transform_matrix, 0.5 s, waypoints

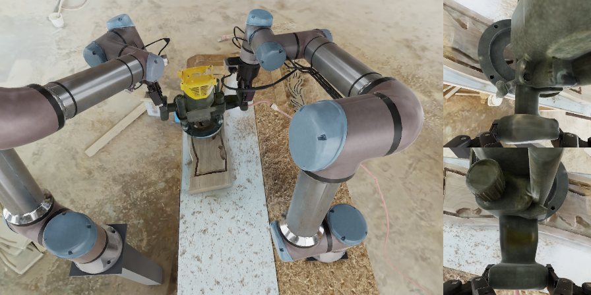R 497 -126 190, -14 11 -98, 98 17 -12, 63. L 472 171 190, -32 -29 -90, -91 -17 37, 60. Camera -188 -8 990, 51 -3 -86, -5 -100 1
right matrix: -0.151 0.978 -0.143 0.497 0.980 0.168 0.111 -0.126 0.132 -0.124 -0.983 0.190; gripper: 0.063
left matrix: 0.257 -0.913 -0.316 0.472 -0.943 -0.165 -0.289 0.171 0.212 0.372 -0.904 0.190; gripper: 0.060

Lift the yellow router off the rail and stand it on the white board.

right matrix: -0.077 0.987 -0.139 0.313 0.987 0.096 0.129 -0.134 0.141 -0.128 -0.982 0.190; gripper: 0.023
left matrix: 0.180 -0.926 -0.331 0.311 -0.960 -0.092 -0.264 0.164 0.214 0.366 -0.906 0.197; gripper: 0.020
